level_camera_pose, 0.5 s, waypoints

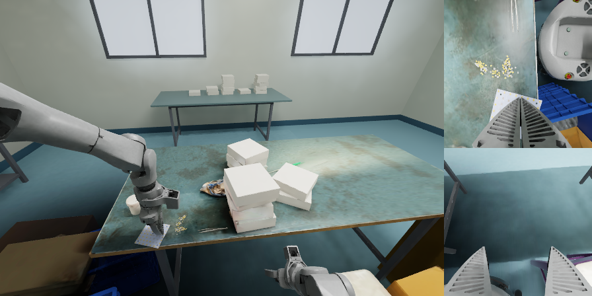R 249 848 395, -1 87 50, 100 0 1, 119. L -240 630 432, 0 100 0, 5 0 -100, 0. Base. Camera 655, 0 50 86, 100 0 0
R562712349499587550600500501119 L440657358500600500505500400000 B500500500

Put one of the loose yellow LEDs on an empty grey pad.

L439658356500600500497500400000
